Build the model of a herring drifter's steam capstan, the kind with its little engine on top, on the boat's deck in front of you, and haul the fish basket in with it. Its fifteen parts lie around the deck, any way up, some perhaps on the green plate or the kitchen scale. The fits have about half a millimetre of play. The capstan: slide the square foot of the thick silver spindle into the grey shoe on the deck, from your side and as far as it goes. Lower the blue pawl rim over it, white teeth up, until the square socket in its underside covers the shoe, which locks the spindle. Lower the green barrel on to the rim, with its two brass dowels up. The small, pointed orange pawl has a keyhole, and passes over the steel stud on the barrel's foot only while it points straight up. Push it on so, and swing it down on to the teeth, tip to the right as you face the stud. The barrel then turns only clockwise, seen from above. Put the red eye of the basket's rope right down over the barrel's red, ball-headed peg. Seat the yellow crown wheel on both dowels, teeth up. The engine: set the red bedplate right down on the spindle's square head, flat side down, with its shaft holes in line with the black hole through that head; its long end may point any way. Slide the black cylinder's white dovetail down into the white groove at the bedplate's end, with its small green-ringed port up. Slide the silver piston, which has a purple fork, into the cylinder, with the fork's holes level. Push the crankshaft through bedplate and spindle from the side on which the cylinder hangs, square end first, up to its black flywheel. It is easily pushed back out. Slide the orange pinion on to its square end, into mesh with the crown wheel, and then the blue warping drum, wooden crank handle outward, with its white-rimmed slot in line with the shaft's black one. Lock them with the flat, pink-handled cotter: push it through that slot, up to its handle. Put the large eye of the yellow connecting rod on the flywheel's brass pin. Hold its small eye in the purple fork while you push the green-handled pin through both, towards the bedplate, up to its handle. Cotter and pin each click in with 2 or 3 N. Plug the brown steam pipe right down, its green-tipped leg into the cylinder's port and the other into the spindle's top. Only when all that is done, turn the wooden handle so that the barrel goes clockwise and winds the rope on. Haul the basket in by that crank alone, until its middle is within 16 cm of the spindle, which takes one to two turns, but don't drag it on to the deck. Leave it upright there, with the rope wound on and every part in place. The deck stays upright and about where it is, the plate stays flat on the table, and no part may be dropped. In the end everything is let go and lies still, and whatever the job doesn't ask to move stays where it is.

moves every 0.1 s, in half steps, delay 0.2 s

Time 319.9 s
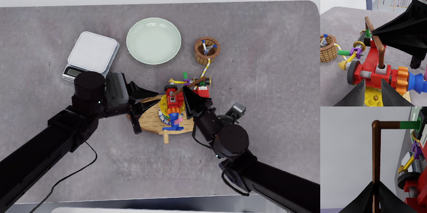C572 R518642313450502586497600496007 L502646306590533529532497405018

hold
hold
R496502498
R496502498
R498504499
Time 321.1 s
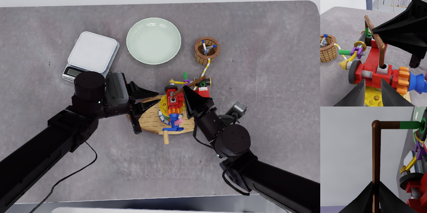C572 R518642313448500586496600497007 L502646306590533529532497405018

R501510498
R501514498
R501518498
R501520498
R501524498
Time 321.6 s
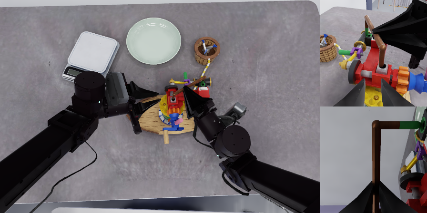C572 R518642313448498586495600499007 L502646306590533529532497405018

R501528498494500498494
R501528498493500497494
R501526498491500496494
R501526498491500496494
R501528498491500496494
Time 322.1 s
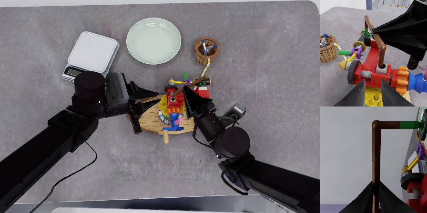C572 R518642313448495585494600502007 L502646306590533529532497405018

R501528498491500496494
R499526497492500494494
R499522497493498495494
R498522499493498495494
R500520500493500495494
R500518500495500496494
R500518500495500496494
R500516500495500496494
R500516500494500498494
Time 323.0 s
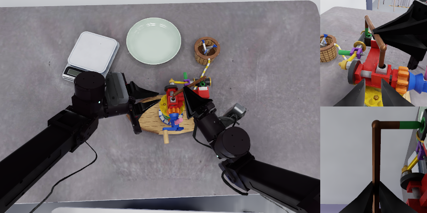C572 R518642313448495585494600502007 L502646306590533529532497405018

R500518500493500497494
R500516500493500497494
R500518500494500498494
R500518500494500498494
R498516499494500498494
R499516497494500498494
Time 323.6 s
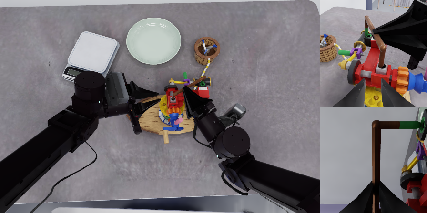C572 R518642313448495585494600502007 L502646306590533529532497405018

R501518498493500497494
R501510498493500497494
R498504499494498498494
R498500499
R500494500
R500494500496502498494
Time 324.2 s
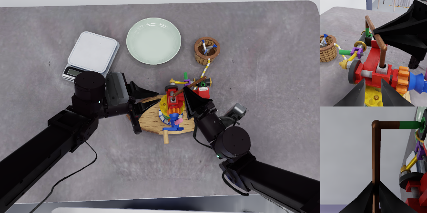C572 R518642313448497585495600500007 L502646306590533529532497405018

R500490500496504498494
R500488500496506498494
R500486500
R499482502
R501470503508502506494
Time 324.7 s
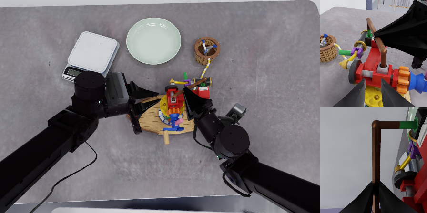C572 R519643312450504586499600495007 L502646306590533529532497405018

R499468502510502506494
R499470502510502506494
R499468502510500506494
R499470502508500506494
R499472502508500506494
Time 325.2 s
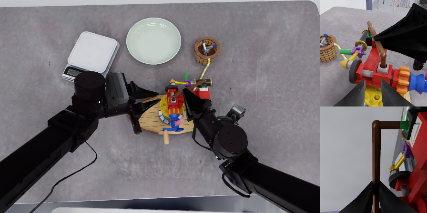C572 R519645312451507587500600492007 L502646306590533529532497405018

R499474502508500506494
R499474502508500506494
R499474502508500506494
R499480502507500503494
R500506500
R500514500495500496494
R500514500
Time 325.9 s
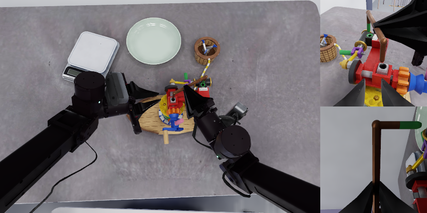C572 R518640312451500587496600498007 L502646306590533529532497405018

R500512500
R500506500
hold
hold
hold
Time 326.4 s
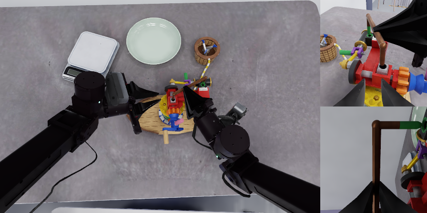C572 R518641312451502587497600496007 L502646306590533529532497405018

hold
R503502499499500502494
R503504499498500504494
R502504501
R500500500
R500498500
R500500500
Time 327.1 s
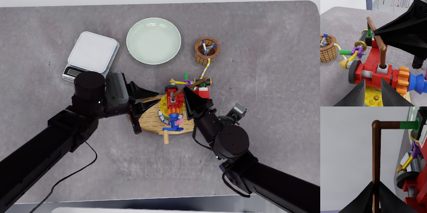C572 R519643312451503587497600495008 L502646306590533529532497405018

R500502500
R500502500
hold
hold
hold
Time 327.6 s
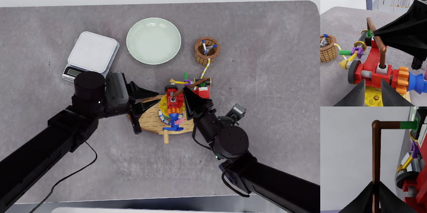C572 R519643312451502587496600495008 L502646306590533529532497405018

hold
R500504500
R500506500
R500506500497498501494
R499508502
R499508502
R500508500
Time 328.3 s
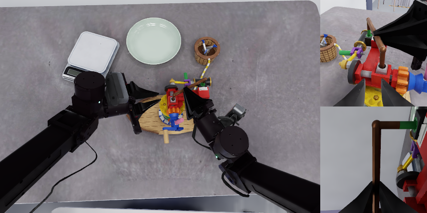C572 R519643312450501587495600496008 L502646306590533529532497405018

R500508500
R500508500
R500508500
R500506500
R500506500
R500506500
R500506500
R500506500
R500506500
R500506500
R500504500
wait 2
R498502499500500496494
R497502501500498494494
R496502500500498494494
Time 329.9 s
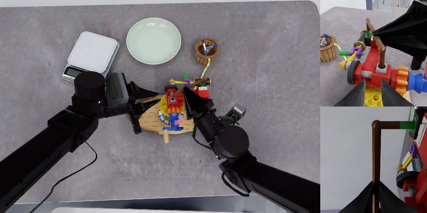C572 R519643312450501587495600495008 L502646306590533529532497405018

R498502499502498494494
R498492499507500499494
R498492499508500497494
R498494499506500496494
R498494499506500496494
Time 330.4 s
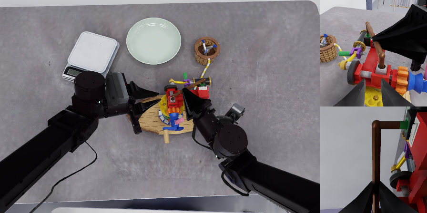C572 R518645312449504586498600494008 L502646306590533529532497405018

R498494499
R498494499
R498494499
R498496499
R500496500
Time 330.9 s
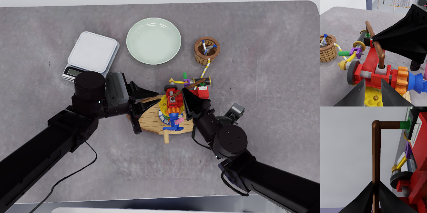C572 R518645312449504586500600496008 L502646306590533529532497405018

R500496500
R500496500
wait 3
R500498500499498502494
R500500500
R502502501498498504494
R502504501
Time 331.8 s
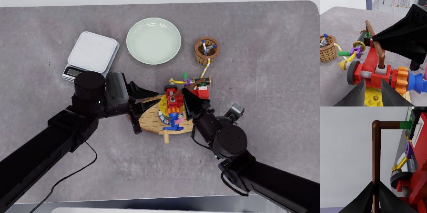C572 R518645312449504586501600496008 L502646306590533529532497405018

R502504501498500506494
R502506501498500506494
R501508503496500505494
R501508503496500505494
R501508503496500505494
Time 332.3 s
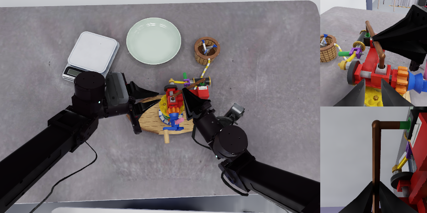C572 R518645313449502586499600497008 L502646306590533529532497405018

R502508501494500504494
R502508501495500502494
R501508503495500502494
R501508503
R502508501
R500506500
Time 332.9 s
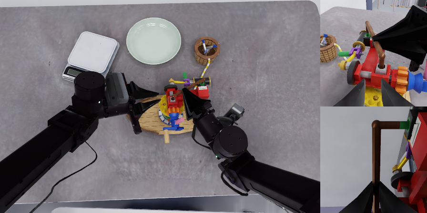C572 R518645313449501586498600497007 L502646306590533529532497405018

R500506500
R500504500
R500504500
hold
hold
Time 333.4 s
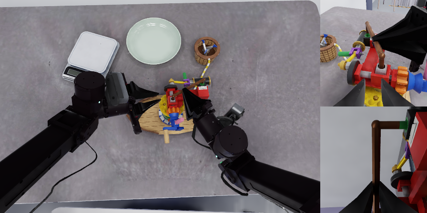C572 R518645313449502586497600496007 L502646306590533529532497405018

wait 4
R500504500498500499515
R500502500498500499515
R500502500501500498511
R500494500
R500492500
R500492500
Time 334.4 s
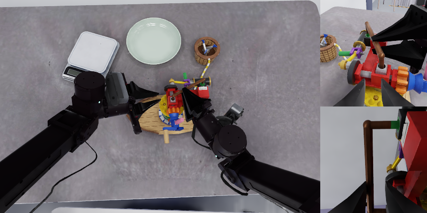C572 R518647313449504586497600493022 L502646306590533529532497405018

R500492500
R500494500
R500494500
R500494500
R500494500
R500494500
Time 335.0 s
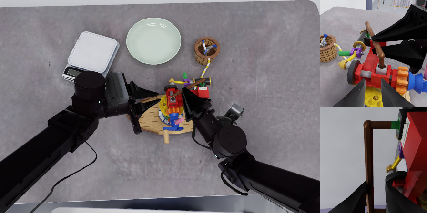C572 R518647313449504586497600494022 L502646306590533529532497405018

R500494500
R500494500
R500496500
R500496500
R500494500
R500496500
R500496500
R500496500
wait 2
R509484484500500500511 L494492519
R519470469500500500511 L490484539498498504500
R522464442498492484506 L482514564497496507500
R519470421495484465500 L479552578496494509500
R501494403492474447500 L482574575494494510500
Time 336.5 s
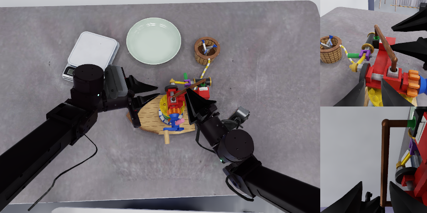C572 R521641308448502586497600496032 L501645311589533530533497405018

R484522396487468432500 L490566567496496509500
R476542395485466425500 L502552548500498506500
R477542402489466426500 L510550532
R478542415492472434500 L509528515
R477540424493478443500 L506506507
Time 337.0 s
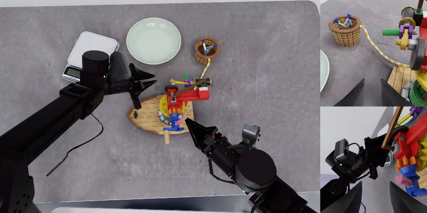C572 R519637286437530571539592496032 L499660326586541531536495407018

R474538463496484457500 L502496505
R473538502498490467500 L501496503
R486524514499498482500 L501498503
R496504505500500494500
R501494503
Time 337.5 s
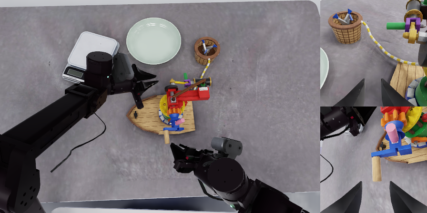C572 R513645275441555559568573502032 L499663327586541531536496407018

R501494503
R501494503
R501494503
R501496503
hold
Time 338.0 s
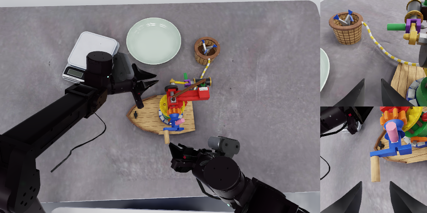C572 R512646276442556559570571502032 L500662327586540532536496407018

hold
hold
R492508510
R484516517501500503500
R479520524
R475518524
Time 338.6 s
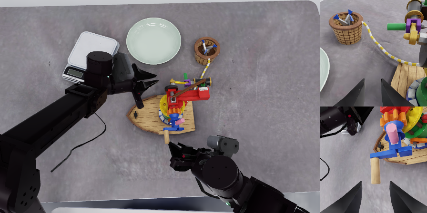C572 R511647277443557559571571501032 L500662327586541532536496407018

R476516521
R480512518
R487500512
R494496504
R497496501
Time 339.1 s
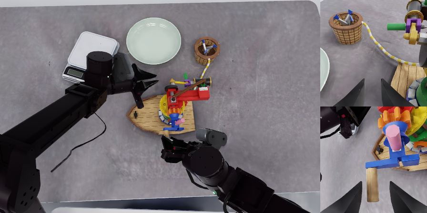C572 R507652281443556559571571501032 L500662327586541532536496407018

R497496501
hold
hold
R496496500500496504500
R496496500500496504500
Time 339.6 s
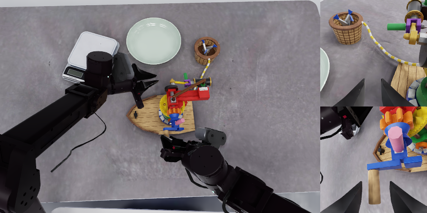C572 R507652282442556559570571502032 L500662327586541532536496407018

R496498498
hold
hold
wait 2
R501502498500500500468
R501502498500500500468
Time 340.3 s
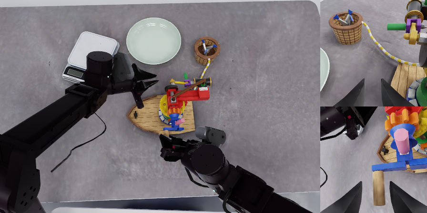C572 R506651282440554559569573503032 L500662327586541532536496407018

R500500500500500500483
R500500500500500500489
R500500500500500500489
R500500500500500500489
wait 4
R500498500
R502494501
R506488500
R511484500
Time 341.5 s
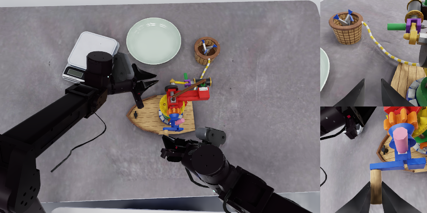C572 R506651282440554559569573503012 L500662327586541532536496407018

R516484502
R521484502
R524486504
R527490502
R527496502
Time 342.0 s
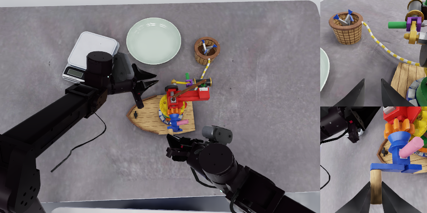C572 R509648282440554559568573503012 L500662327586541532536496407018

R527500502
R527506502
R527512502
R524516504
R523520503
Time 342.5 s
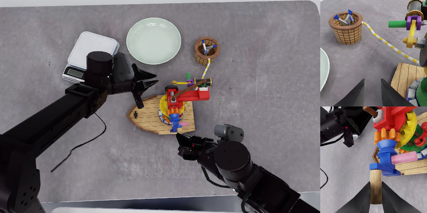C572 R515647282439554559568573503012 L500662327586541532536496407018

R518524503
R516528502
R511530500
R507532499
R498532499
